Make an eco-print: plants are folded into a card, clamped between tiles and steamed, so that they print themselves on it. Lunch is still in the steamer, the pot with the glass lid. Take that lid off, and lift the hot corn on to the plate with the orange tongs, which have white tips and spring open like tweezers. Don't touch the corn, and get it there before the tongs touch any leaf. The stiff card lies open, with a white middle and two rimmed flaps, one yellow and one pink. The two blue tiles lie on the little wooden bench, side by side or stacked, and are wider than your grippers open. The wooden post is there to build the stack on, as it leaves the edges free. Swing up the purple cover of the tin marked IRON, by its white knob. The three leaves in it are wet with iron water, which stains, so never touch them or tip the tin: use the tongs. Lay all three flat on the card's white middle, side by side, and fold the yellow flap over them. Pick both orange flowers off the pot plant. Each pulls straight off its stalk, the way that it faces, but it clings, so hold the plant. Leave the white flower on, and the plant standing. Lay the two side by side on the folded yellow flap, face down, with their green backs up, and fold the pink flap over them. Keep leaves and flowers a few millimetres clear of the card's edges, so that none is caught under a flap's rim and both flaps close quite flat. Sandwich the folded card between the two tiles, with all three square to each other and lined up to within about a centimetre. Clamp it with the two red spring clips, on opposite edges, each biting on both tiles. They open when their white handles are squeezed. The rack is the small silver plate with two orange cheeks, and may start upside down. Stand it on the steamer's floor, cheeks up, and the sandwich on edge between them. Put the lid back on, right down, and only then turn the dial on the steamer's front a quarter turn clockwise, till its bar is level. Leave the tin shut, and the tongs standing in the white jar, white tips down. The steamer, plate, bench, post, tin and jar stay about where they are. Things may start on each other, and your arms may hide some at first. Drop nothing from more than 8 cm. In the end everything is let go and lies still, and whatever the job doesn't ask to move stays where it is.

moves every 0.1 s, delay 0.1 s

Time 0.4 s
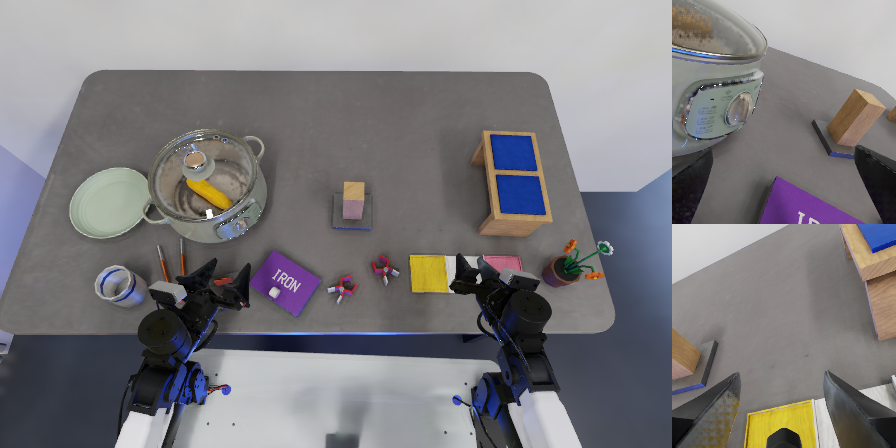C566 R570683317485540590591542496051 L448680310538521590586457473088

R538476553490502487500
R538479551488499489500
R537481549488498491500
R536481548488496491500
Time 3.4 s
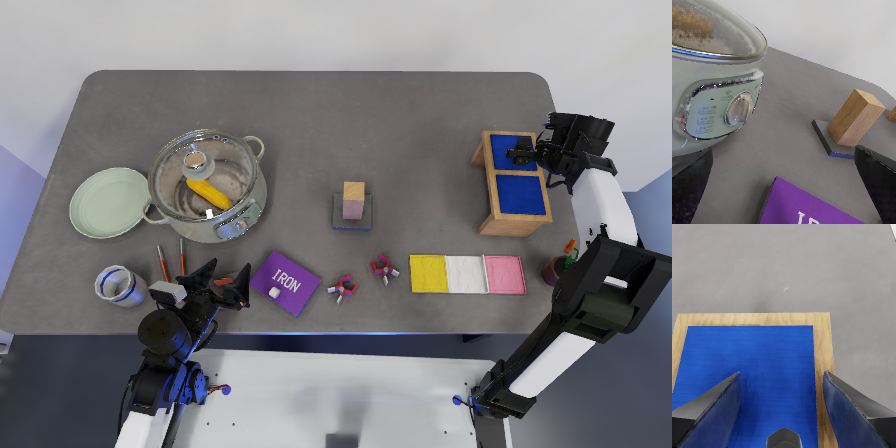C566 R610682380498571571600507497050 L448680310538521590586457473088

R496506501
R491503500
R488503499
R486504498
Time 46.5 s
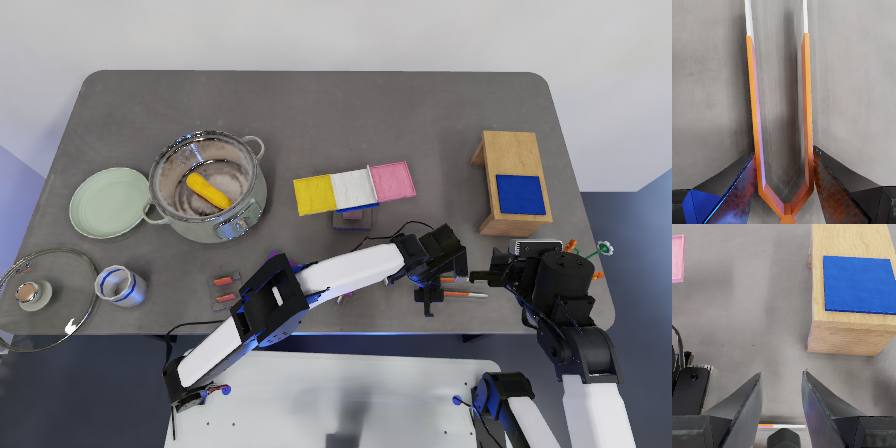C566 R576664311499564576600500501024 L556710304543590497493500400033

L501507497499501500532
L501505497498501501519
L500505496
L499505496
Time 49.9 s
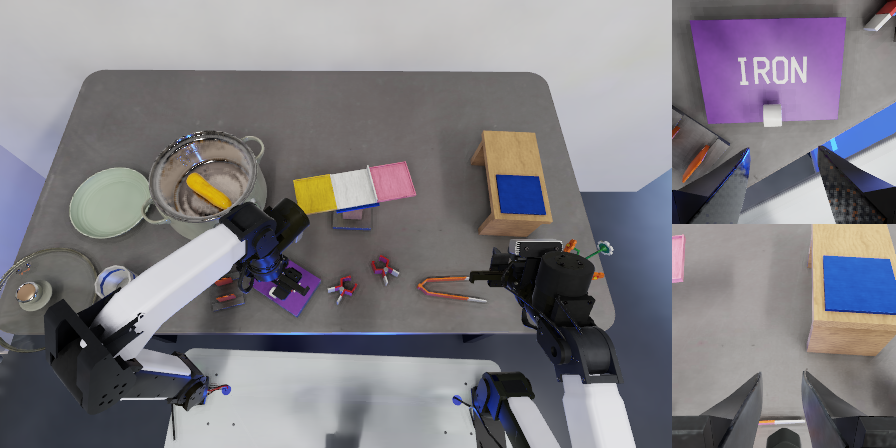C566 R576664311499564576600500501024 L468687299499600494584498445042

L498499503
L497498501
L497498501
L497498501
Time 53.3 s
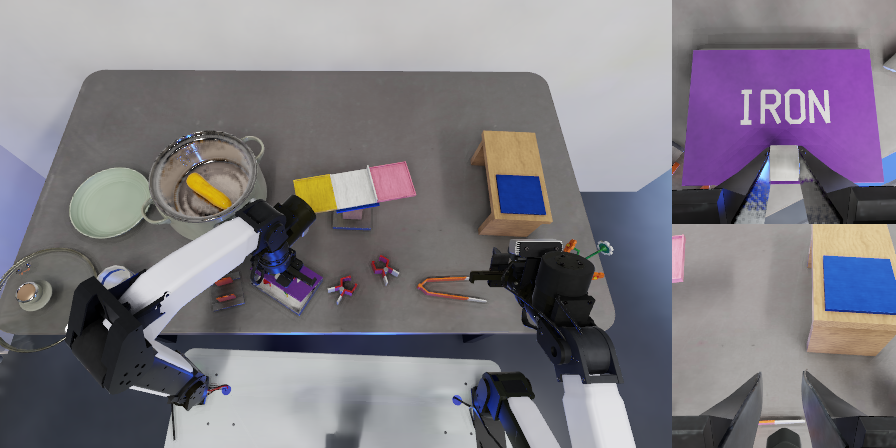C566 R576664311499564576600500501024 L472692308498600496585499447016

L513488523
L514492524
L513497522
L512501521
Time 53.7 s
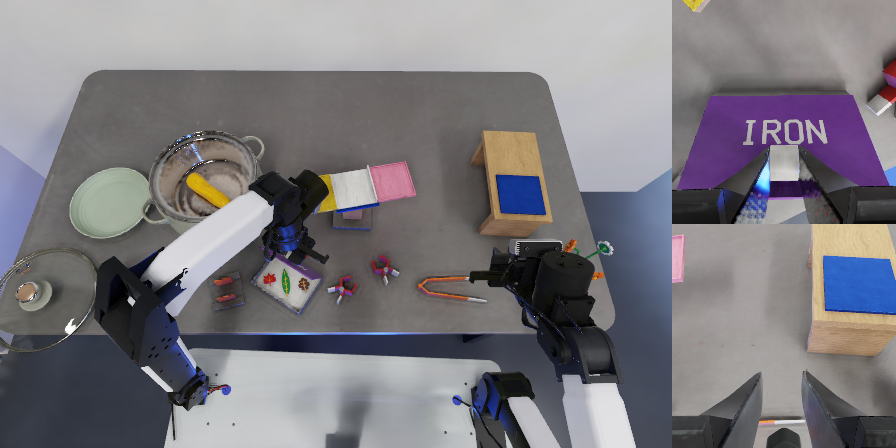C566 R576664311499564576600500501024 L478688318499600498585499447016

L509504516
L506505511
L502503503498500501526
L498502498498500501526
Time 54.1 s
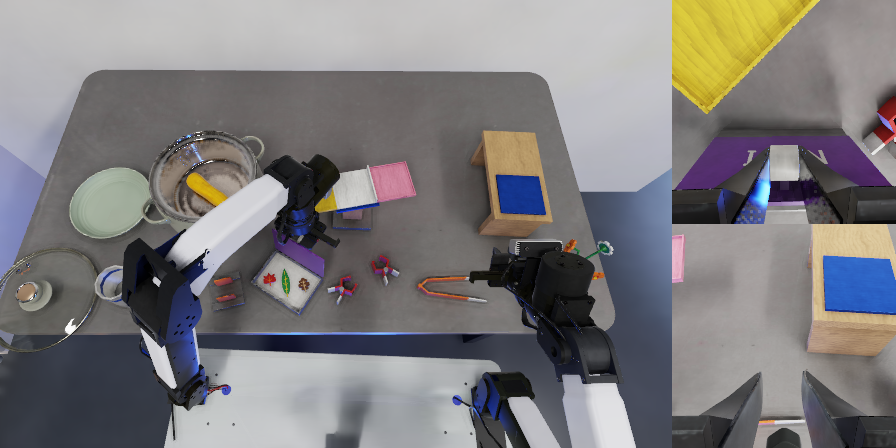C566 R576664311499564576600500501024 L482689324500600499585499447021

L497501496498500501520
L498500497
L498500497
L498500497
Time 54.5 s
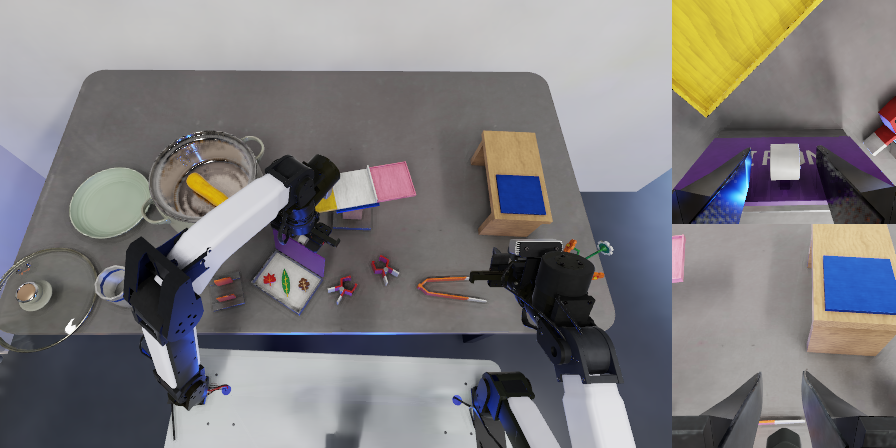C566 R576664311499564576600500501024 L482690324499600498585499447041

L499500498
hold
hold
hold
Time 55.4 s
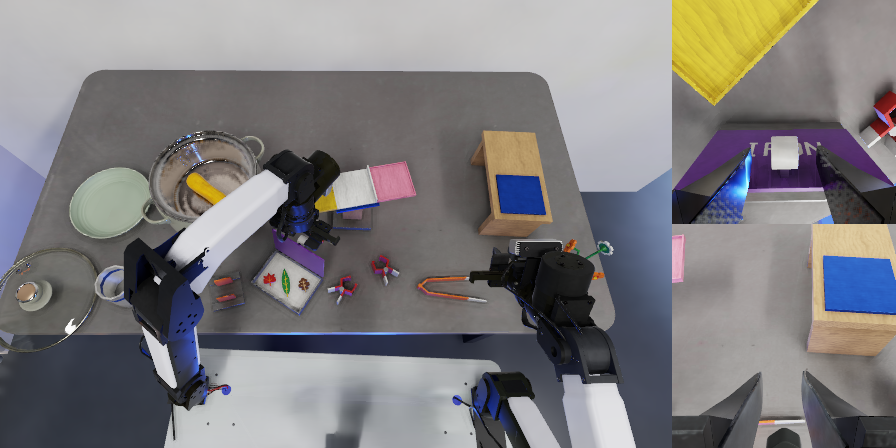C566 R576664311499564576600500501024 L482685324499600497585499447041

L506473498500503499519
L512468496501505497519
L531483491504513489510
L546500487506519483500
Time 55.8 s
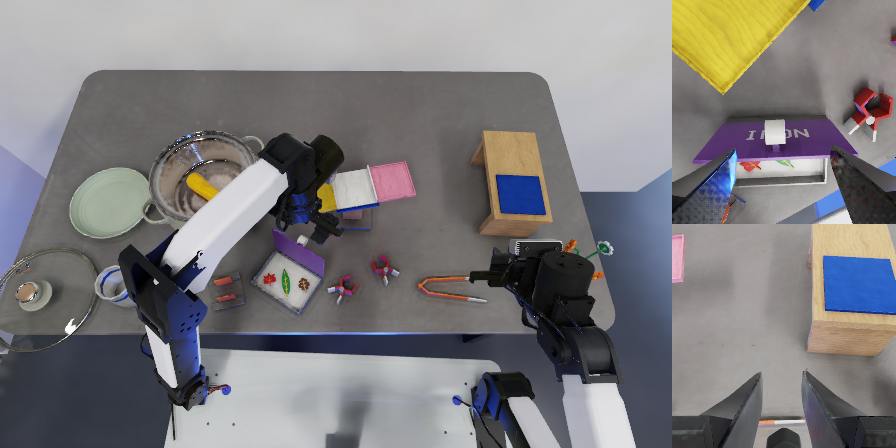C566 R576664311499564576600500501024 L486675322504600499581496442059

L559510488509523478500
L564510490511524476500
L565510491512525475500
L566510491513525475500
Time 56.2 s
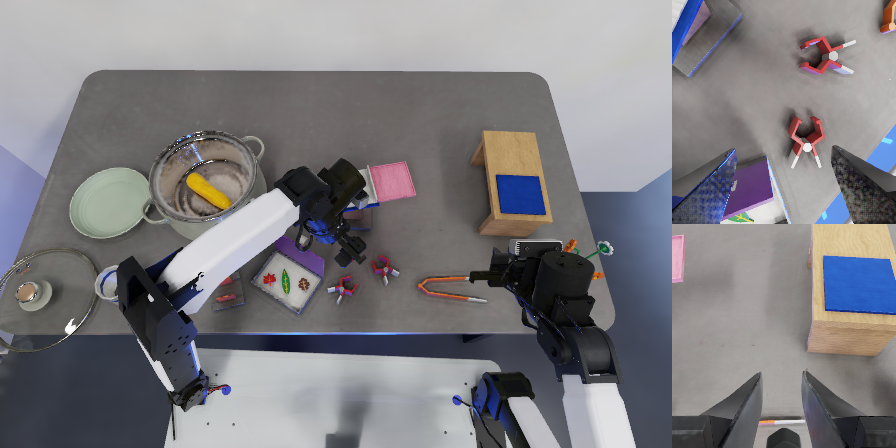C566 R576664311499564576600500501024 L508680315531595502557483419059

L566509492514524474500
L566507491514524474500
L566506491515524474500
L566507489515524474500
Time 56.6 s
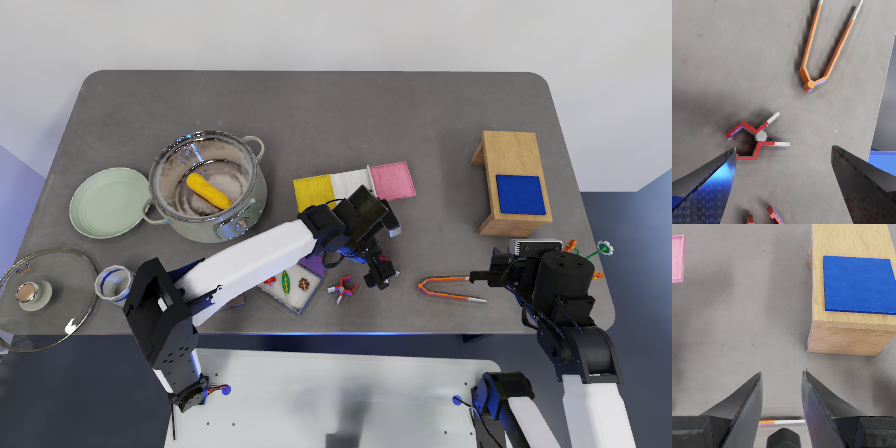C566 R576664311499564576600500501024 L527685310555583501528483406059

L560507490514521477500
L554505491513518479500
L544506494511514483500
L537509495509511486500
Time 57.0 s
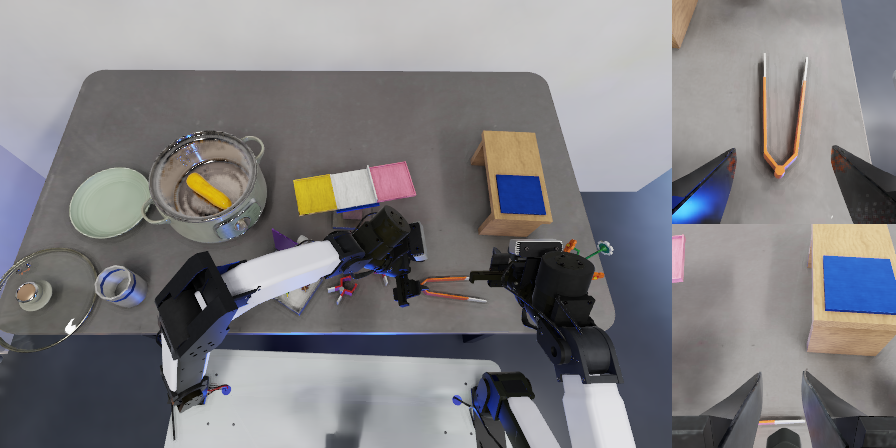C566 R576664311499564576600500501024 L548690305575566495500493400059

L528514497505506491500
L522517498503503495500
L513509499501501497500
L507500501
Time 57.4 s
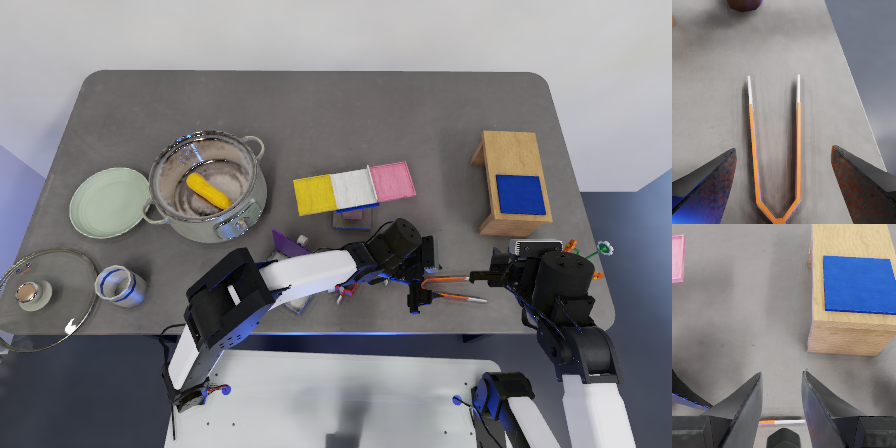C566 R576664311499564576600500501024 L556698303579561492492497400059

L504495502
L503497501
L502498501
L502498501
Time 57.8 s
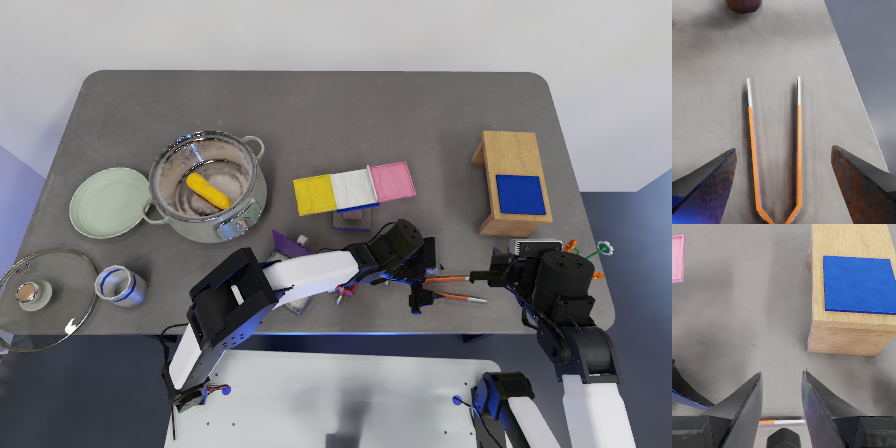C566 R576664311499564576600500501024 L557697303580560493492498400059

L502499500
hold
hold
hold
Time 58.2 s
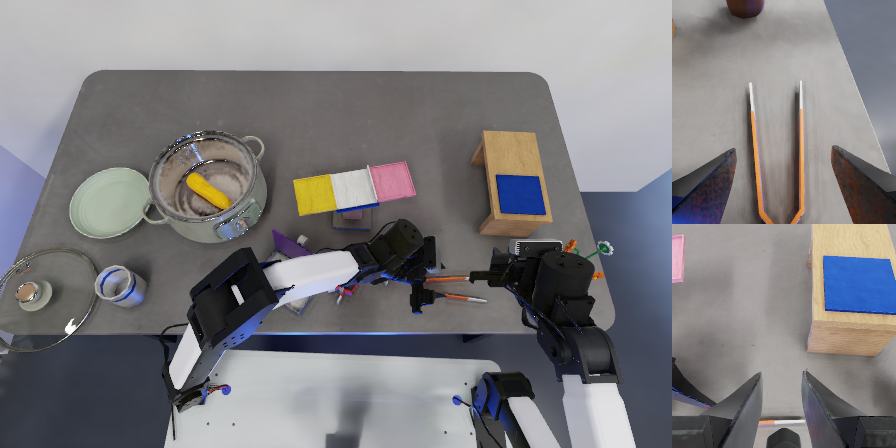C566 R576664311499564576600500501024 L558697304580559493492499400059

L505510500
L510520500500498500500
L512526500500497500500
L514523500501496499500
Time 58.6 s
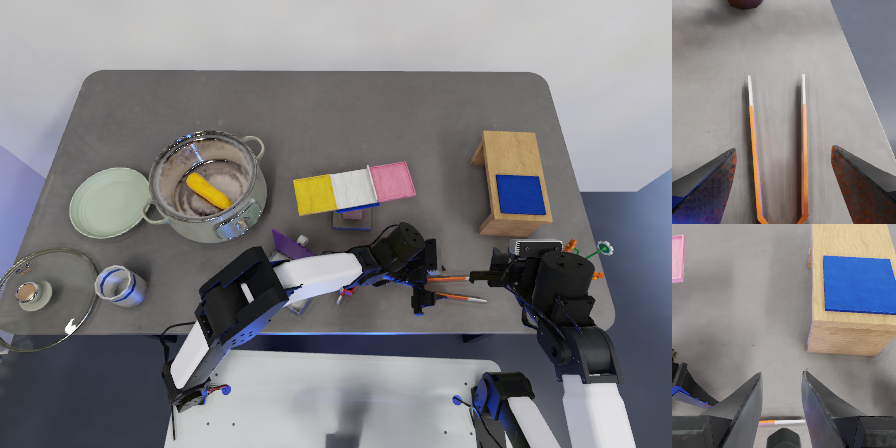C566 R576664311499564576600500501024 L560703303580559493493498400059

L512517502501497499500
L510513503
L508509504
L507510502
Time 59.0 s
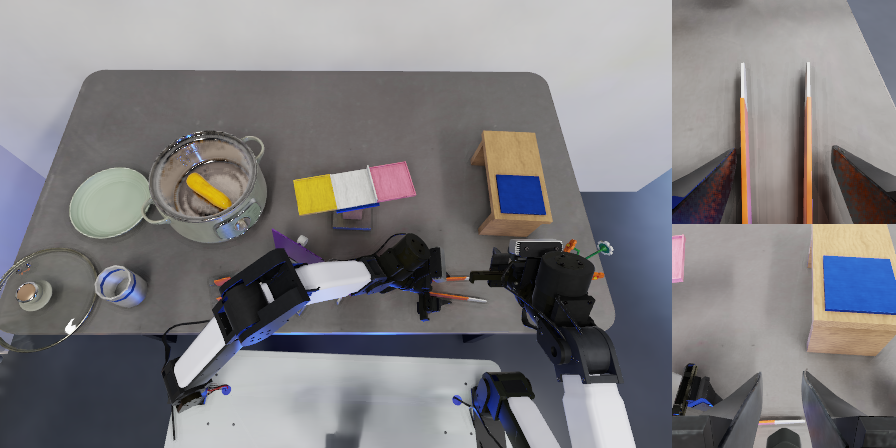C566 R576664311499564576600500501024 L564710303581559495495498400059

L505506502501499500476
L503501501501499500476
L500501501500499501487
hold
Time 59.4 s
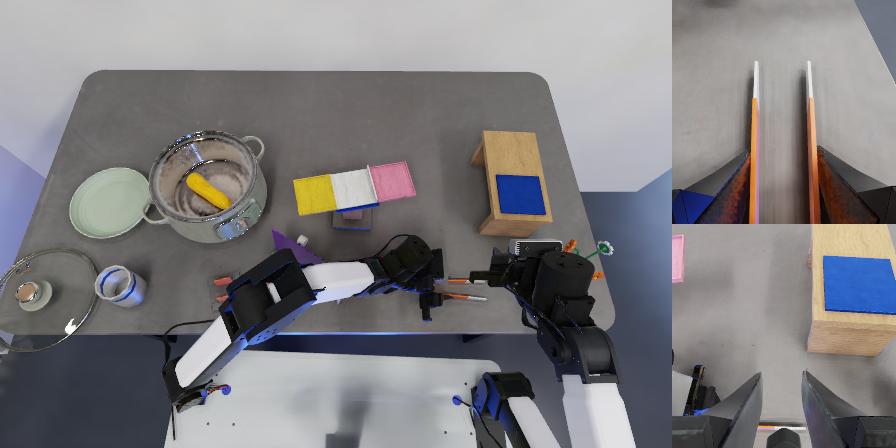C566 R576664311499564576600500501024 L565711303581558496495499400037

hold
hold
hold
hold
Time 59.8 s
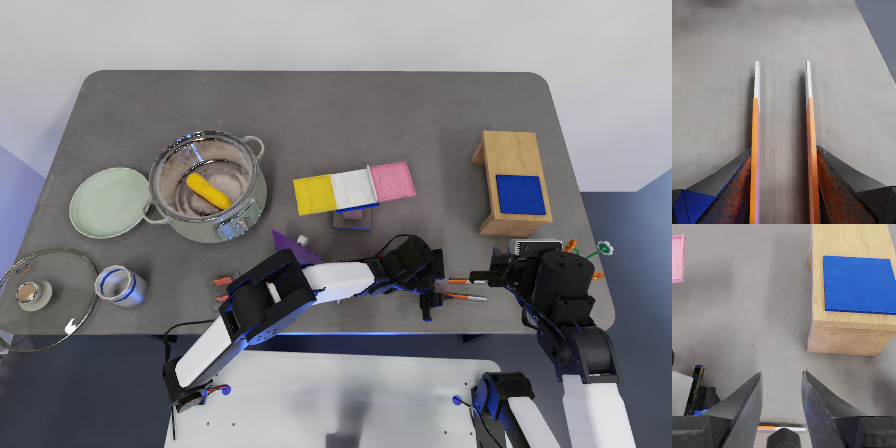C566 R576664311499564576600500501024 L565711303581558496495499400037

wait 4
L499495500
L500489500
L499484500
L501478500
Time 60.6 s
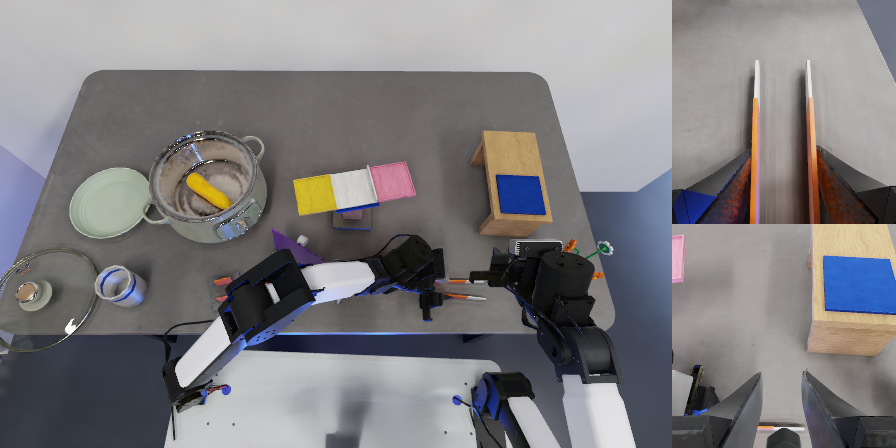C566 R576664311499564576600500501024 L564710303580560496496498400037

L499467501500499498500
L496459502
L478454506495491500500
L461455510490484502500
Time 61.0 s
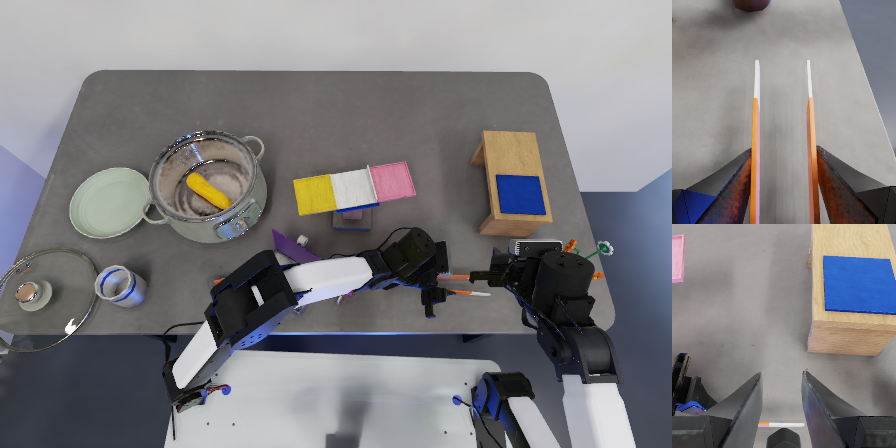C566 R576664311499564576600500501024 L561698304580560497500496400037

L448458515486477503500
L444461515484475502500
L443464515484474502500
L442465516484474502500
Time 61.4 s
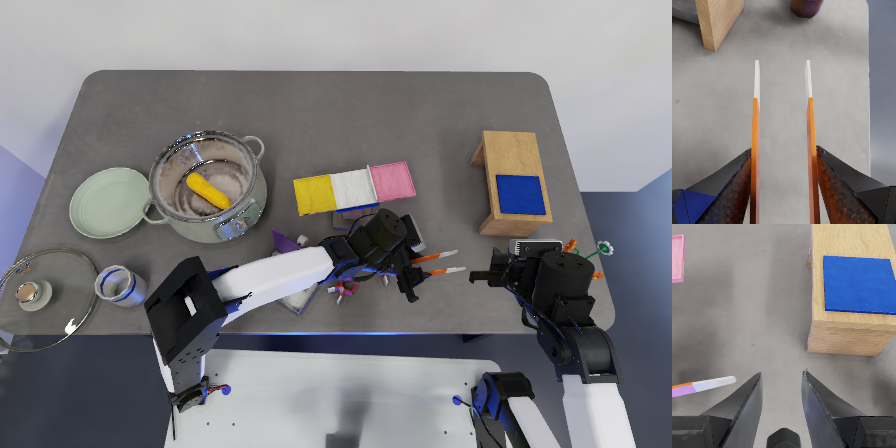C566 R576664311499564576600500501024 L543684309576564508527481405037

L440468517485473502500
L439470518485472502500
L439473519486471503500
L438474520487470503500
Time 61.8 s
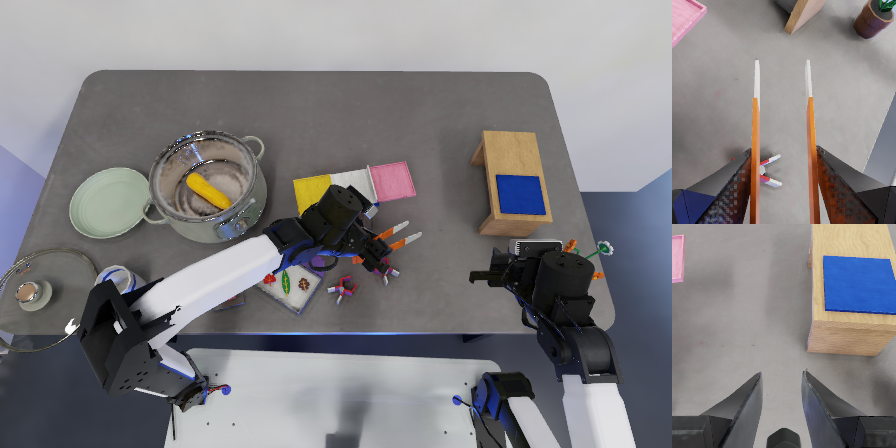C566 R576664311499564576600500501024 L518671318566571523562464430037

L437476521487469503500
L437477522488469502500
L438481522488469502500
L439482521489469502500
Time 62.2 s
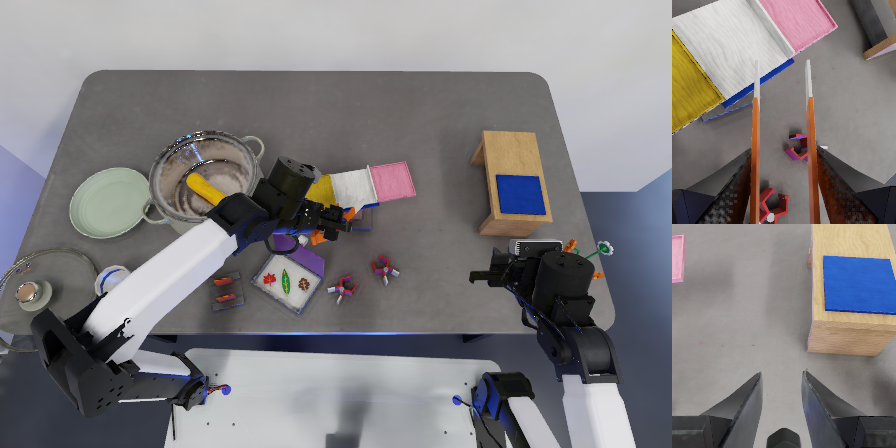C566 R576664311499564576600500501024 L497664327553578533583460462037

L440484520489469502500
L441485519489469502500
L442488519489469502500
L443491518488469502500
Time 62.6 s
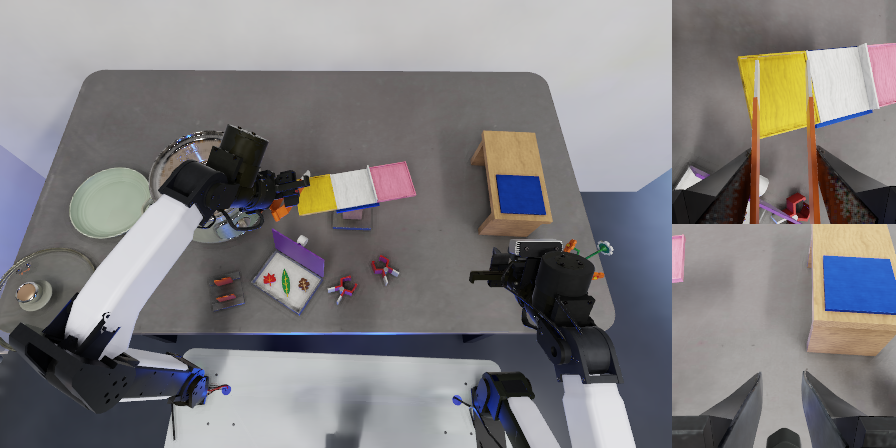C566 R576664311499564576600500501024 L475659337535585539591460504037

L443492517489469502500
L443493516489469502500
L444494515489469502500
L444495515489469502500
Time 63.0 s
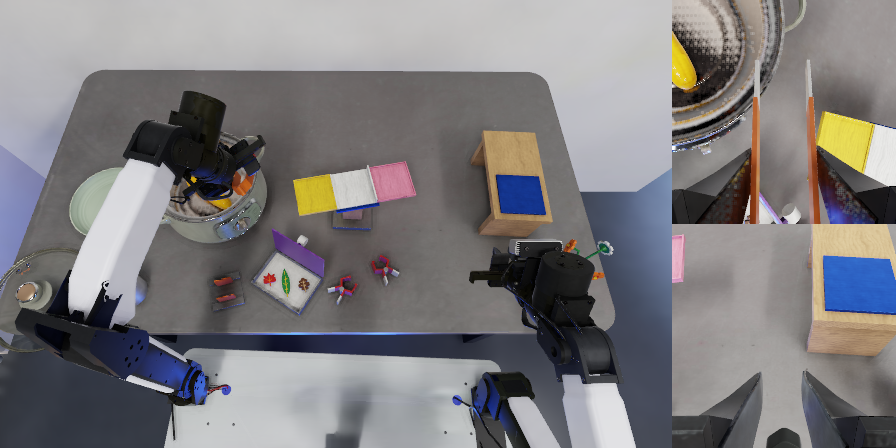C566 R576664311499564576600500501024 L453656346517592536582466546037

L450498512490472502500
L455499509491475502500
L467503506493481501500
L474506504494485501500
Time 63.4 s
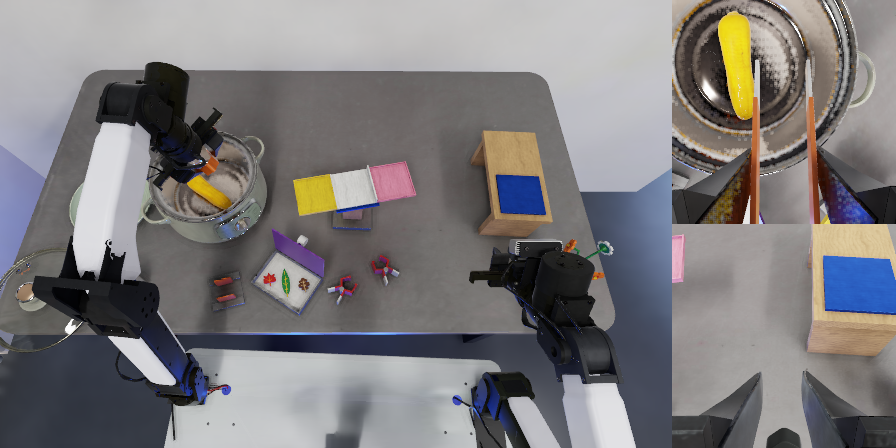C566 R576664311499564576600500501024 L435656352504596528561475575037

L488515500497492501500
L496521497499497502500
L500512499
L499499502504500501500
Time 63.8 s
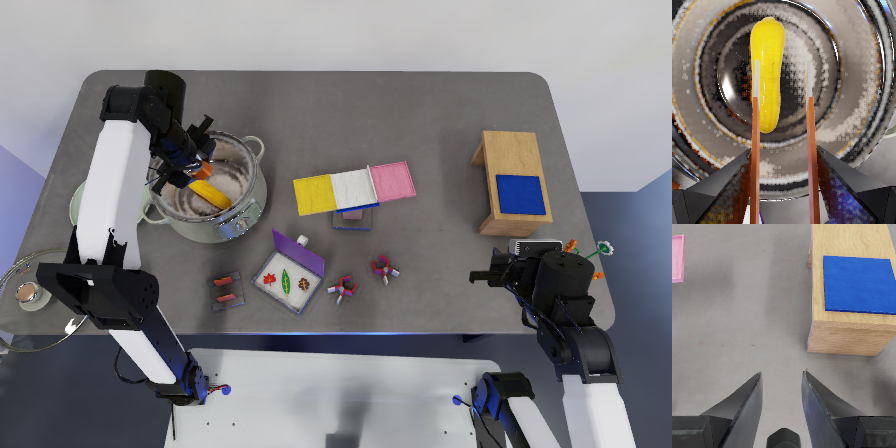C566 R576664311499564576600500501024 L432665352501598522554481582037

L498494502503500501500
L498495501
L498497500
L498498499
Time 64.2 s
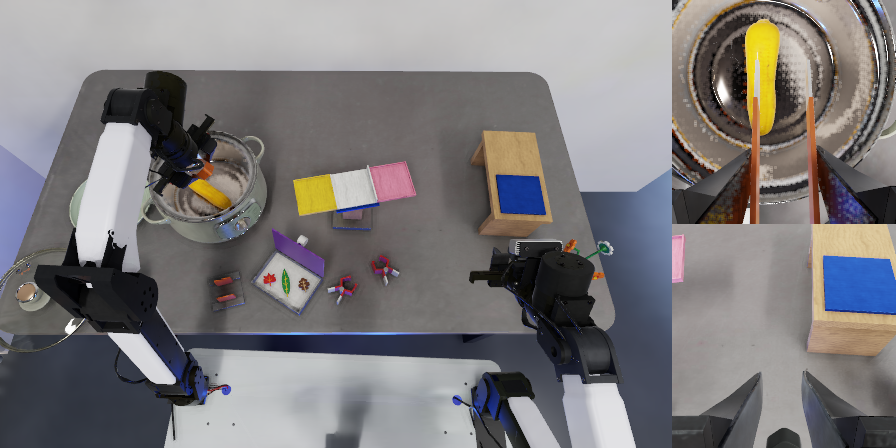C566 R576664311499564576600500501024 L432664352501597524554480581037

L498498499
L498497500
L499498500
hold
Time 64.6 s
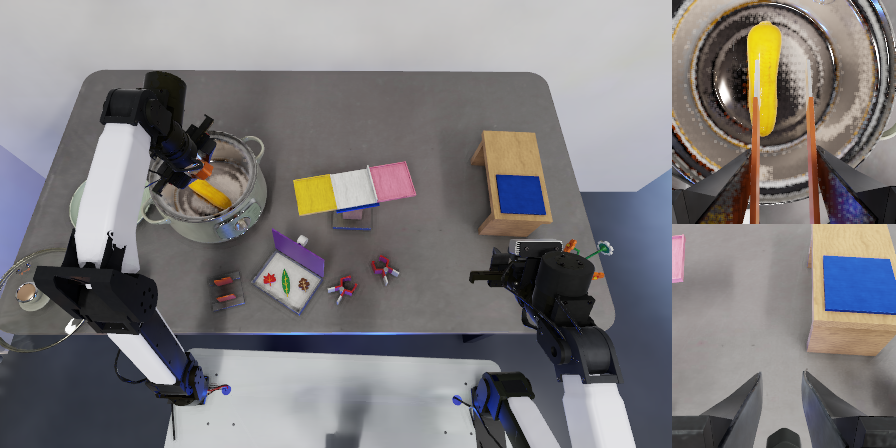C566 R576664311499564576600500501024 L431663352500597524554480582037

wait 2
L502511498
L504521495500502500500
L506526495501503500500
L507526497502503500500
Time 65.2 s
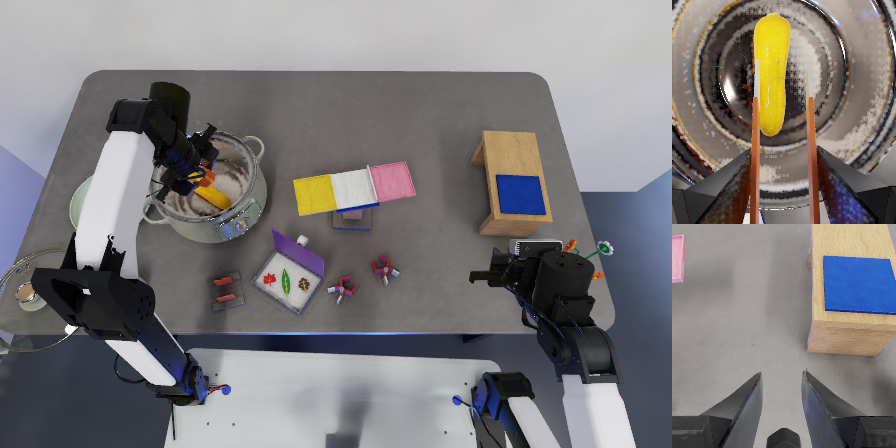C566 R576664311499564576600500501024 L432670349500597523555481581037

L506523500502503500500
L504520501
L502518502
L501516502
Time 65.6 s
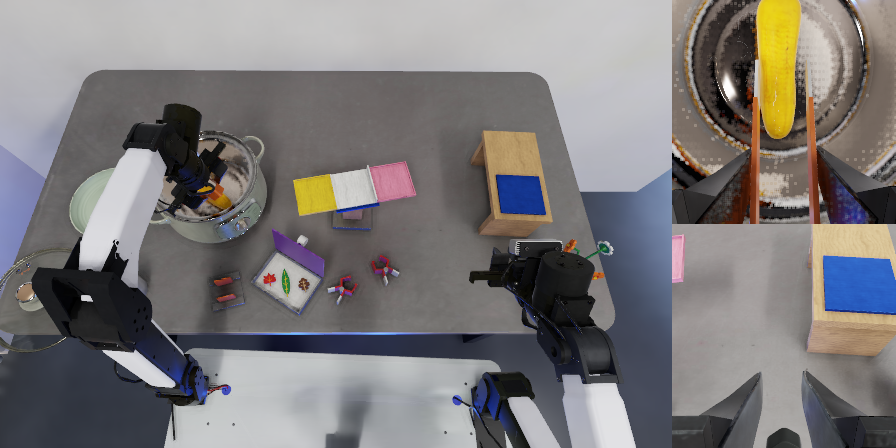C566 R576664311499564576600500501024 L433679348501597523556480580037

L501515503
L501515502
L501509502501501500463
L501503502501501500463
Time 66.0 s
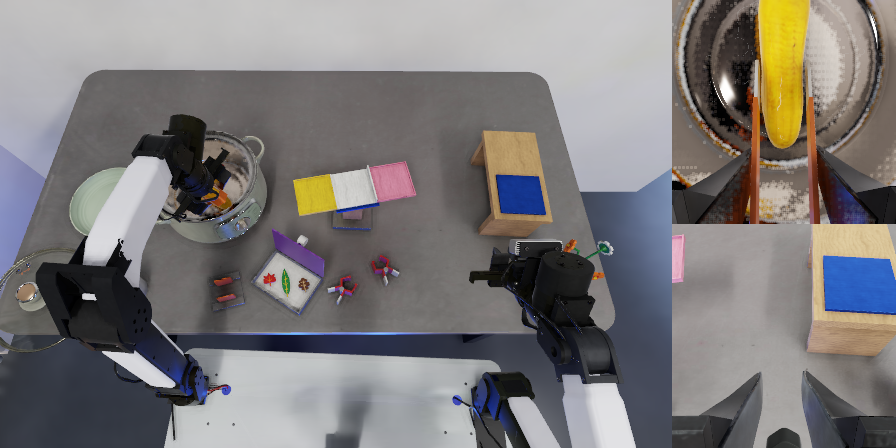C566 R576664311499564576600500501024 L433684349501597524557480580035

L501501502501501500467
L501501501501501500467
L501501501500501500467
hold
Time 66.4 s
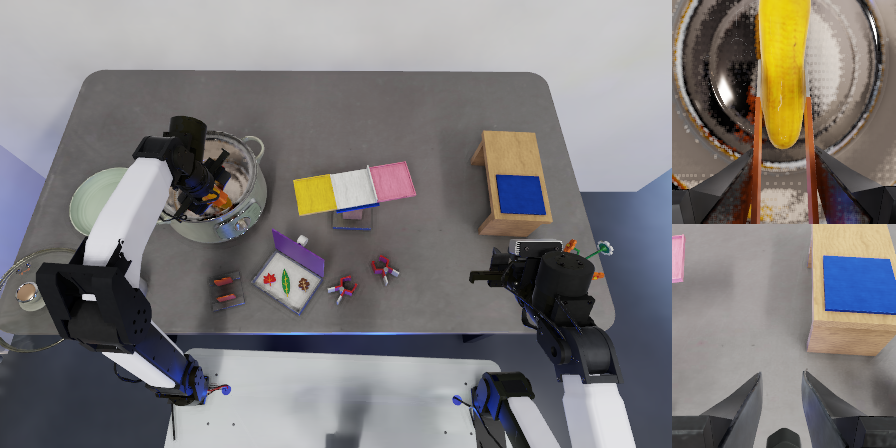C566 R576664311499564576600500501024 L433684349501597525557479580034

hold
hold
hold
L500489500
L500477500
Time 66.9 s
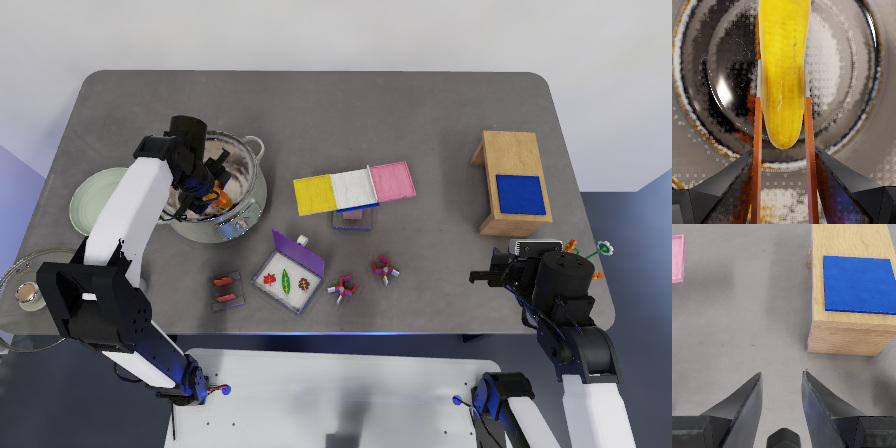C566 R576664311499564576600500501024 L433683349501597525557479579034

L500470499
L500471497
L500472495
L501473495
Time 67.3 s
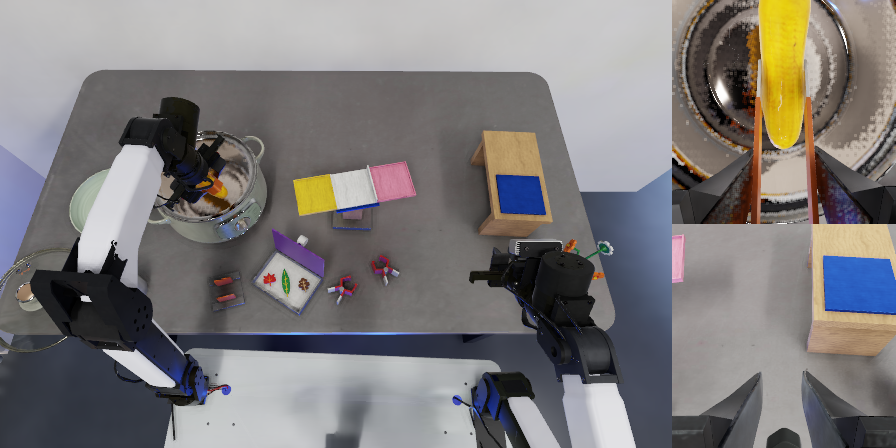C566 R576664311499564576600500501024 L433672350501597526557478579034

L494466497500498500490
L488460499502495500490
L466464502507488501490
L450472505511482503490
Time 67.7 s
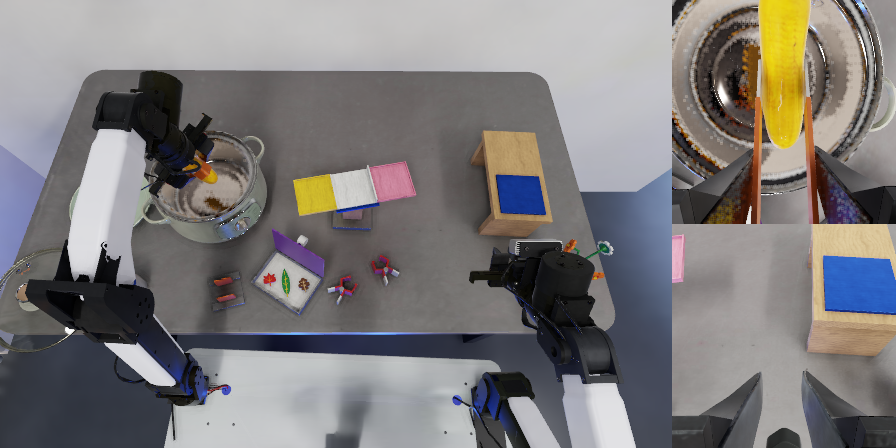C566 R576664311499564576600500501024 L429656351499595531553474581034

L437480508512479505490
L435482511512479506490
L434493509505481507490
L434502507498482507490
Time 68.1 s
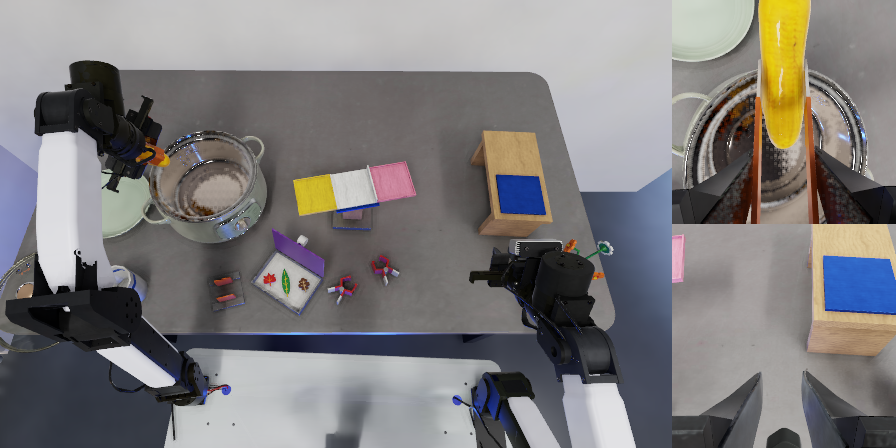C566 R576664311499564576600500501024 L407651354486591540534467588034

L439522502493485502490
L445535496491488497490
L455546494491492492490
L463551494493495489490
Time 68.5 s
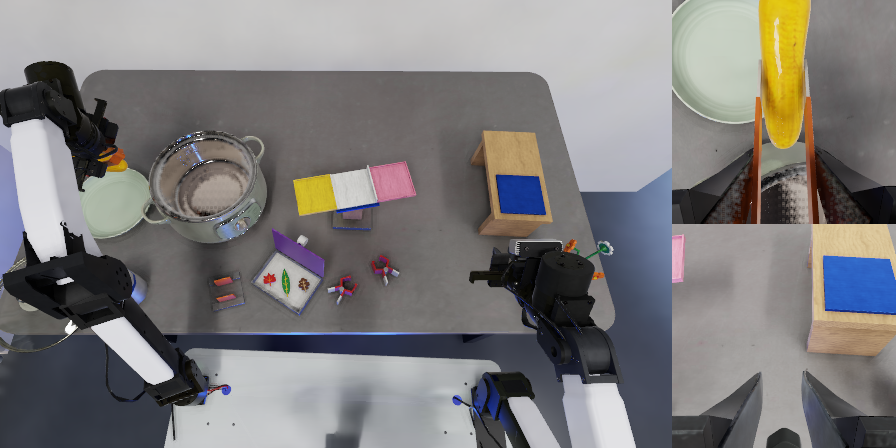C566 R576664311499564576600500501024 L382663355479594526516477596034

L473550496496497490490
L478546498499498492490
L489535502501499496490
L496529503
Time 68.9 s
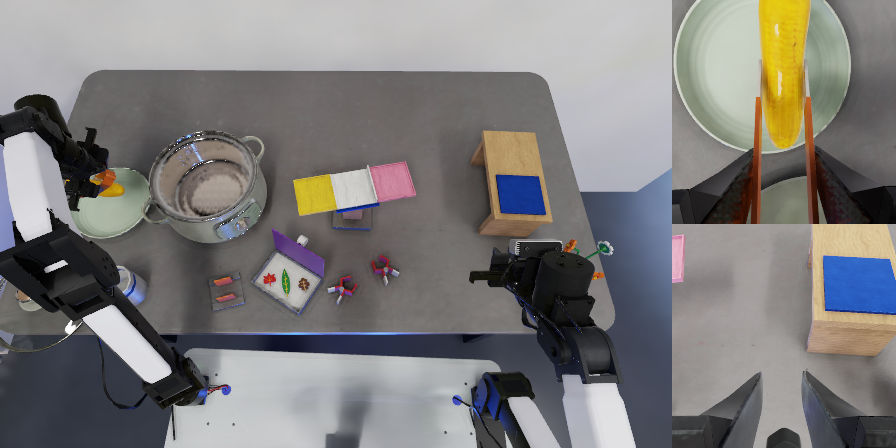C566 R576664311499564576600500501024 L373681353488597520509481598034

L500515504
L500503503
L499497503
L500498501
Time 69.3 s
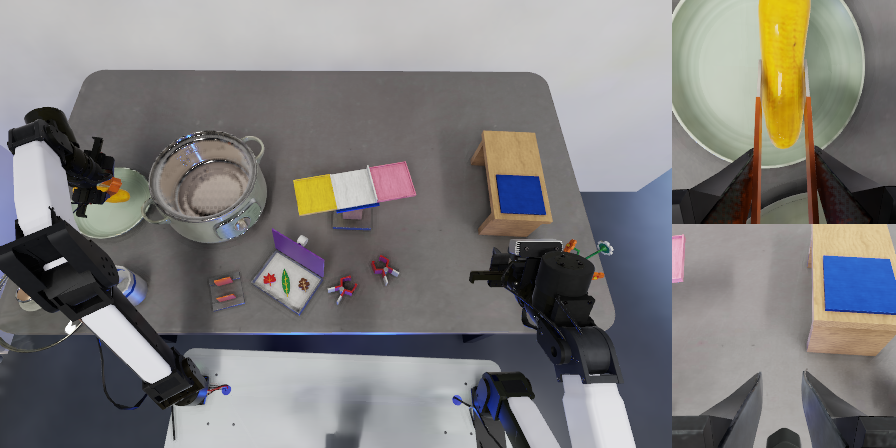C566 R576664311499564576600500501024 L373685354488597521510480598034

L500498501
L500498501
L500498500
hold
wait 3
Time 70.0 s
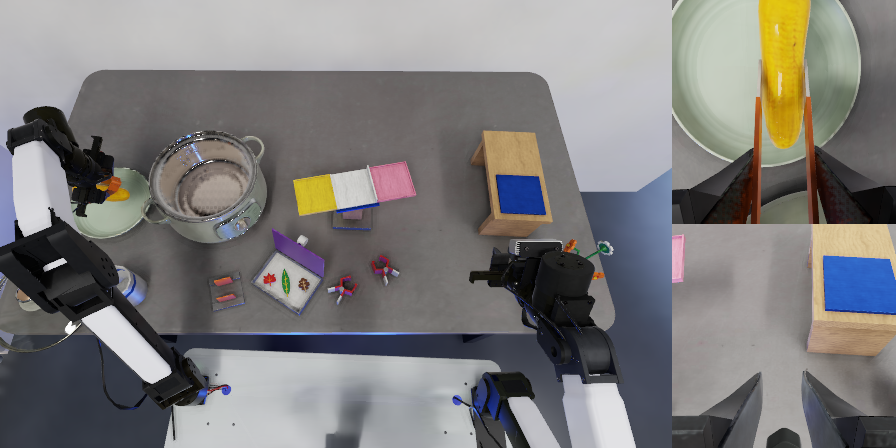C566 R576664311499564576600500501024 L373685354488597522510479597034

L500511500
L501521500
L501523500
L500518502
L500512503
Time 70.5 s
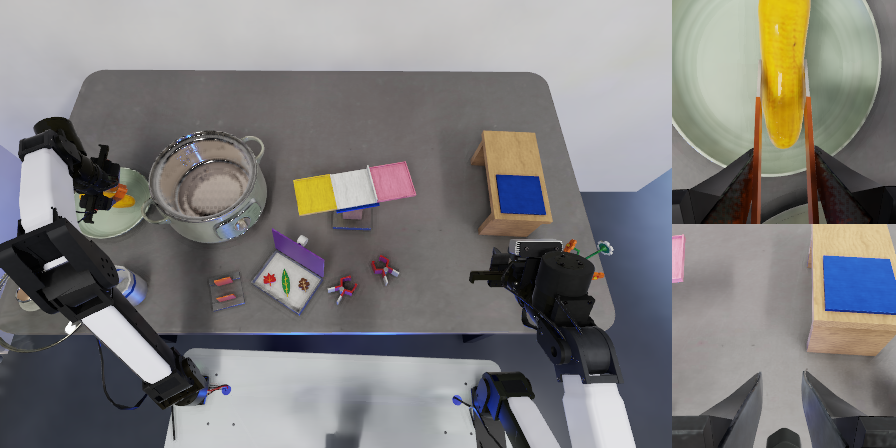C566 R576664311499564576600500501024 L373692353489597521510480598034

L500508502
L501505501500500500514
L501502501500500500505
hold
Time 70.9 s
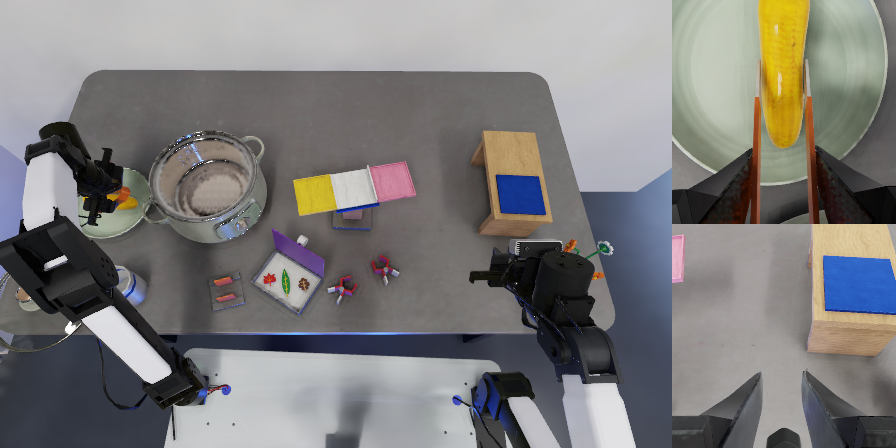C566 R576664311499564576600500501024 L373694354488597522510479597039

hold
hold
hold
hold
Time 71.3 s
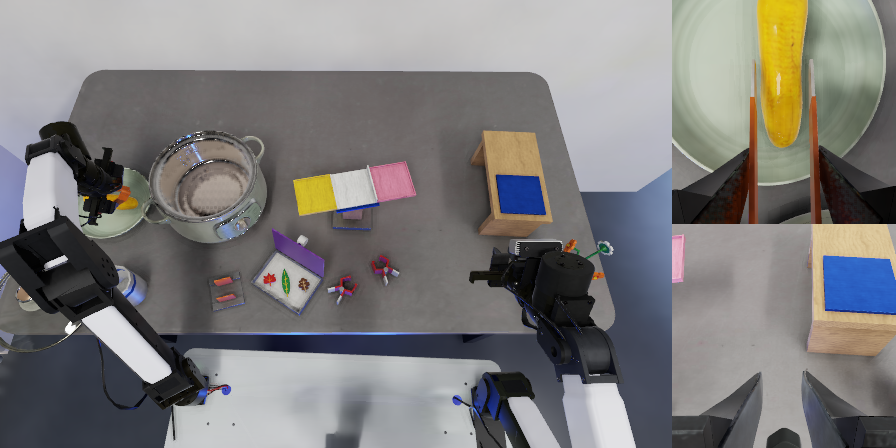C566 R576664311499564576600500501024 L373694354488597522510479597040

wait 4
L500491500
L500481499
L500474499
L501473498
L506465491499501501494
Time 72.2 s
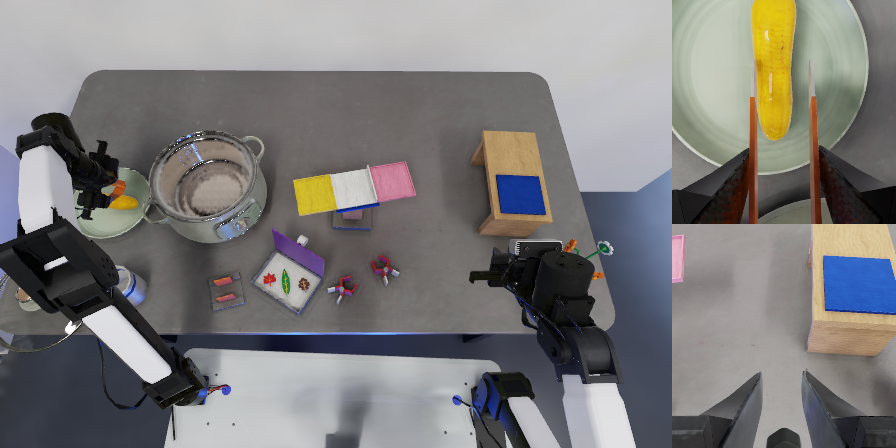C566 R576664311499564576600500501024 L373688355488597522510479597040

L512458484498503501494
L527459468498506505500
L538467455497509508500
L546474452497512509500
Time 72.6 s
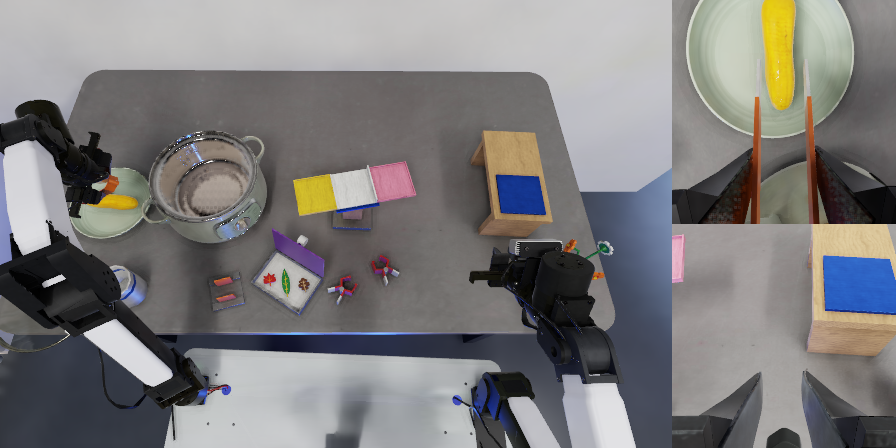C566 R576664311499564576600500501024 L383672344485596522517481597035

L547478456497513510500
L551482459498514512500
L553485462499515513500
L556488467501517514500
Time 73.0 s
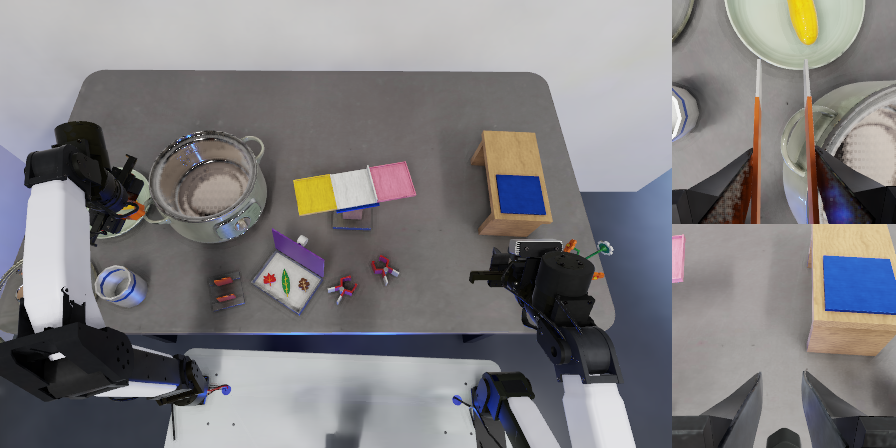C566 R576664311499564576600500501024 L403665328476594524539486591035

L557490471503519514500
L559494473504522512500
L559497474505524510500
L559505474504527507500
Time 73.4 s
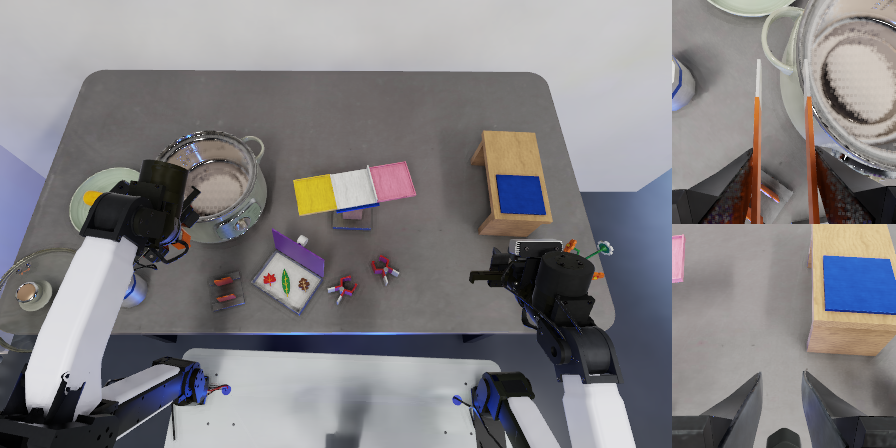C566 R576664311499564576600500501024 L425663318473589536564490576035

L558511474503528505500
L557518475499527502500
L556522477497525501500
L555527478494522501500
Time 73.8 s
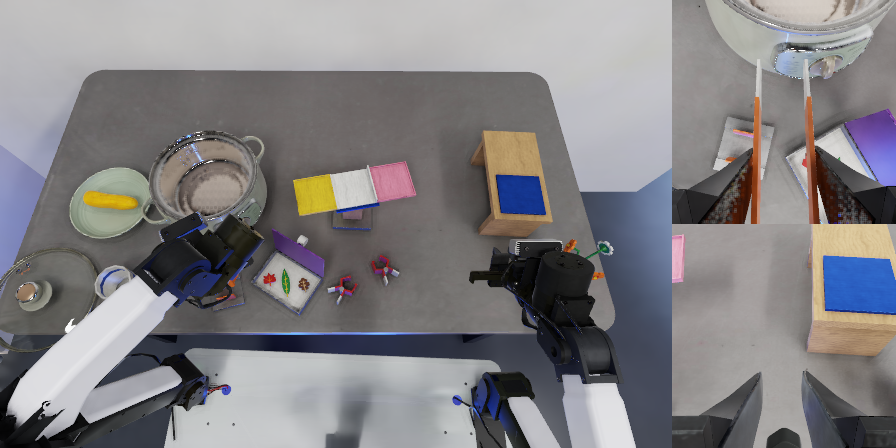C566 R576664311499564576600500501024 L452670305486589544591494541035

L554531478492520501500
L547531480492516500500
L540529483493513500500
L523528490497507500500
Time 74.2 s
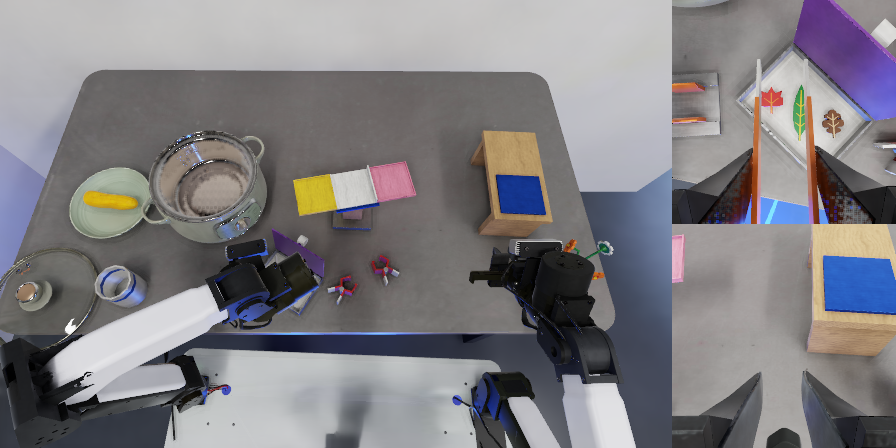C566 R576664311499564576600500501024 L469681297492592538598500520035

L509527496
L502515500
L502503502
L501498502
